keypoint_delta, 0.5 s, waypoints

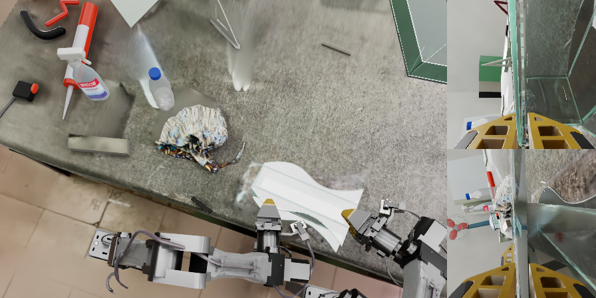R 317 912 103, -69 37 62, 23 93 -30, 8. L 126 949 138, 10 21 97, 14 96 -22, 5. Camera 1051, 0 96 30, 100 0 0

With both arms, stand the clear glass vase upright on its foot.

R481385531513539492519526496 L502450506508508496499522496
